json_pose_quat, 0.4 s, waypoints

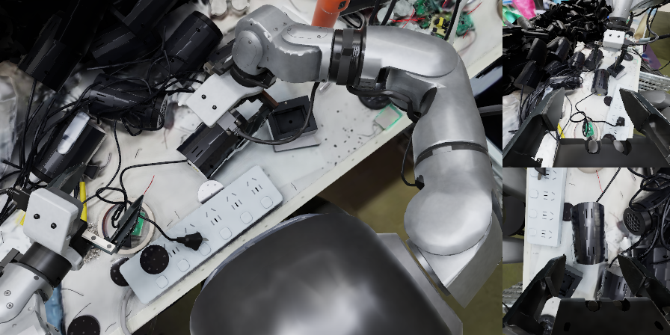R 281 -60 101, -8 38 -92, 98 22 0, 76. L 251 129 211, 45 -77 -45, -86 -51 1, 80. Camera 101 14 761, 14 -9 -99, -53 -85 0
{"right": {"position": [0.281, -0.060, 0.101], "rotation": [0.155, -0.611, -0.766, -0.126], "gripper": 0.076}, "left": {"position": [0.251, 0.129, 0.211], "rotation": [0.265, 0.740, -0.419, 0.454], "gripper": 0.080}}

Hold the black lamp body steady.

{"right": {"rotation": [0.156, -0.610, -0.766, -0.126]}, "left": {"position": [0.247, 0.021, 0.174], "rotation": [0.334, 0.660, -0.554, 0.383]}}
